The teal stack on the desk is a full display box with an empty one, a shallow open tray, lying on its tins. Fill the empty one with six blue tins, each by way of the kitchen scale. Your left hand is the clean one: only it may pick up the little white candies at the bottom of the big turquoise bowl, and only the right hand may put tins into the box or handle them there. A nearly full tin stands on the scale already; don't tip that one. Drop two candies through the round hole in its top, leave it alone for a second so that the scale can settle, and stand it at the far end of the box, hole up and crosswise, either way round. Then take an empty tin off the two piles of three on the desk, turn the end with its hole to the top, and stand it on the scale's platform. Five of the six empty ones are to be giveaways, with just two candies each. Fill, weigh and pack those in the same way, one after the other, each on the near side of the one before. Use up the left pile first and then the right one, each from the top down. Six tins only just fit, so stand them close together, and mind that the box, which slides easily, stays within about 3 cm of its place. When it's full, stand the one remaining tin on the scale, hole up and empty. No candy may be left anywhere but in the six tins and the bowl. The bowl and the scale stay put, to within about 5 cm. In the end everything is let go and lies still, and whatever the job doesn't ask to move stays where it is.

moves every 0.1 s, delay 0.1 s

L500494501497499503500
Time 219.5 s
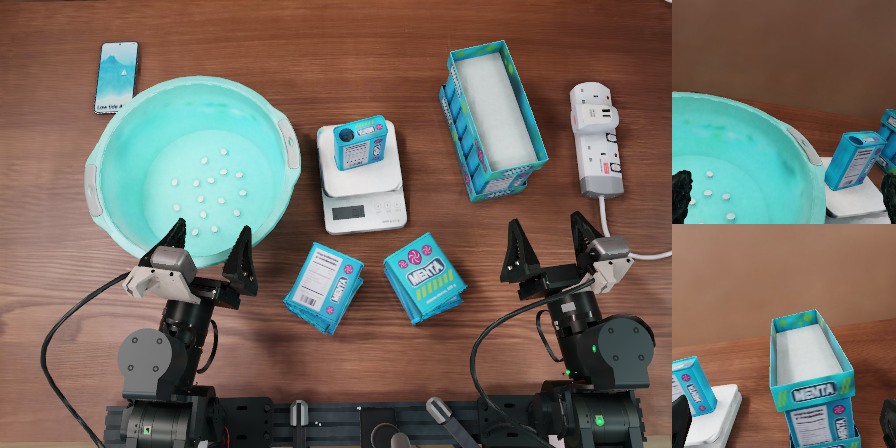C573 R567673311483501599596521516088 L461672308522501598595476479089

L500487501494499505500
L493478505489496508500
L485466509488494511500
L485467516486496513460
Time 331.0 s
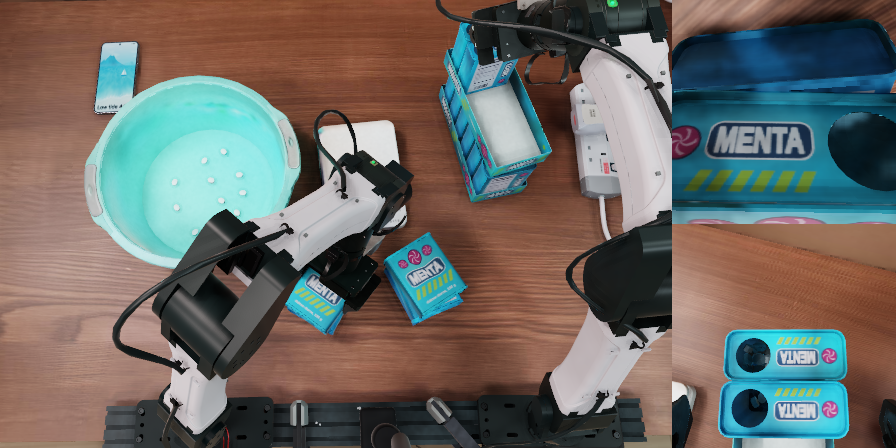C573 R557665378483579559596499528087 L494712291477591465581498442080

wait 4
L504486504504501499490
L508472508508501498490
L505461507512500499490
L506452509518500498490
L505446513523499499490
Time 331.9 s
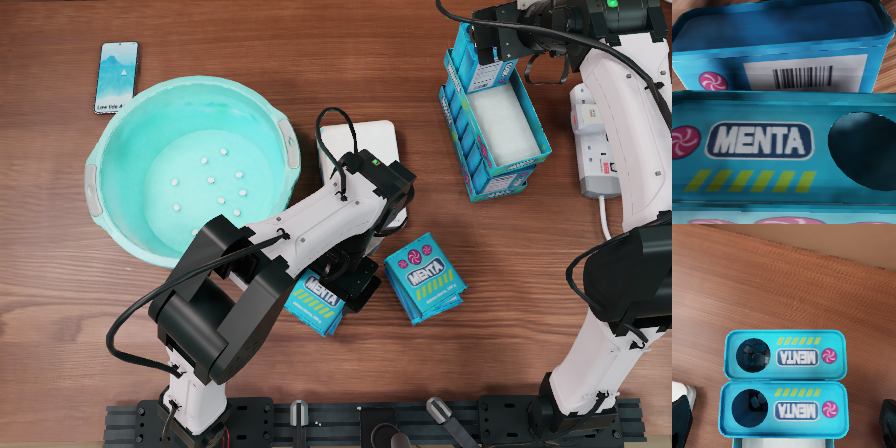C573 R557665378483579559596499528087 L494705290475591467582501442080

L505445517527497499490
L505458517522497499490
L504459520523496499490
L503456523525495500490
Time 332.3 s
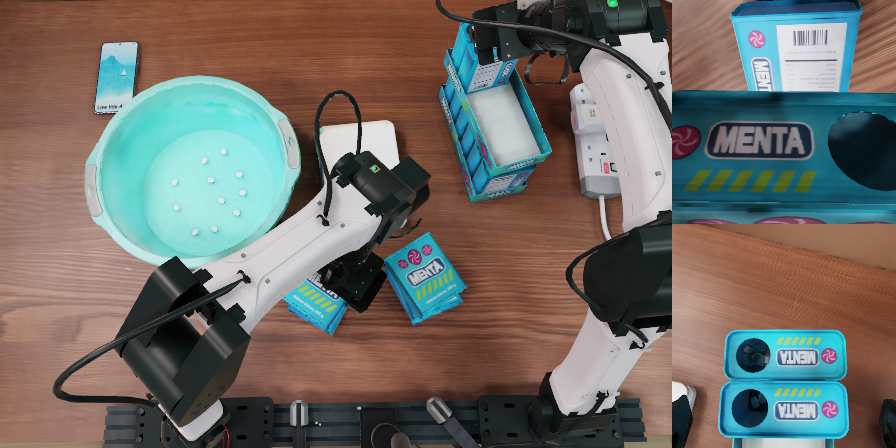C573 R557665378483579559596499528087 L495694292476596484583512446080

L506452530530494498490
L508450536533493497490
L511458542533492497490
L513467547532491497490
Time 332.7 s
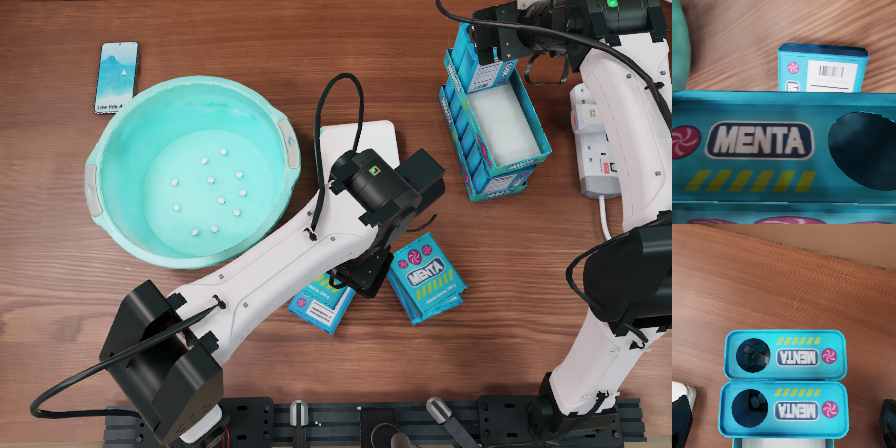C573 R557665378483579559596499528087 L497684300476597506586524455080

L509471550531489497490
L504472551530488498490
L498481549528487500490
L495490547526487502490
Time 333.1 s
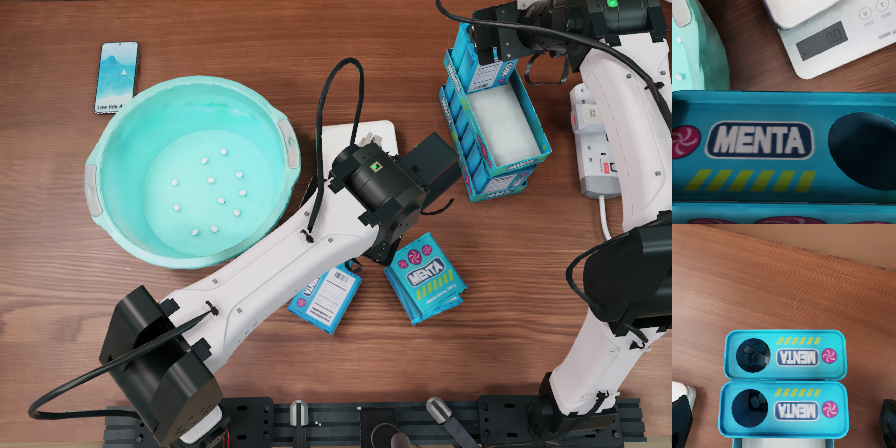C573 R557665378483579559596499528087 L502680313479593530591529471080

L494494547526486501490
L494495546526486501490
L495498543525487501490
L495499541525487500490
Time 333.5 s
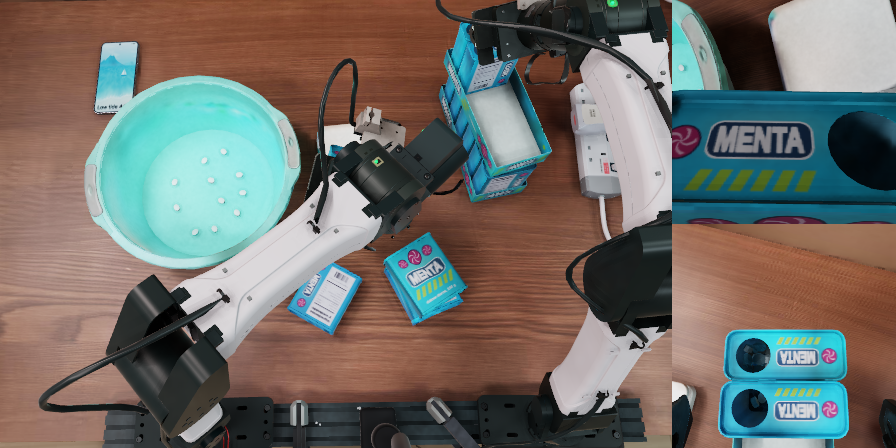C573 R557665378483579559596499528087 L505681327480584550595529490080

L494501540525486500490
L493503538524485500490
L493505536524485499490
L492506534523485498490
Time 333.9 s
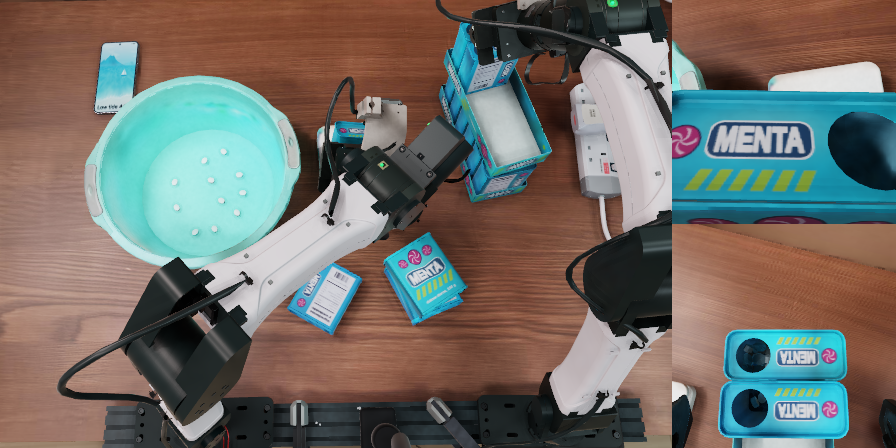C573 R557665378483579559596499528087 L508685339479572566597522508080

L491507531523485498490
L490509529522484498490
L494511522522485497490
L497511516520487497490
